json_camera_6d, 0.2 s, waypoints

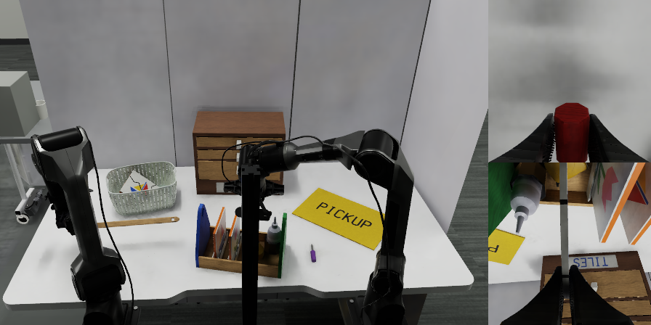R 26 95 1125, 4 44 90, -100 -5 7, 4. L -459 175 1197, 9 83 56, -9 -55 83, 25. Camera 870, 0 -84 -54
{"right": {"position": [0.026, 0.095, 1.125], "rotation": [-0.073, 0.899, -0.433, -0.996, -0.048, 0.070], "gripper": 0.004}, "left": {"position": [-0.459, 0.175, 1.197], "rotation": [-0.992, 0.124, -0.026, -0.091, -0.551, 0.830], "gripper": 0.025}}

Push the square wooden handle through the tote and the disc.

{"right": {"position": [0.026, 0.095, 1.125], "rotation": [-0.075, 0.898, -0.433, -0.996, -0.050, 0.069], "gripper": 0.000}, "left": {"position": [-0.434, 0.121, 1.201], "rotation": [-0.992, 0.019, 0.127, 0.095, -0.560, 0.823], "gripper": 0.000}}
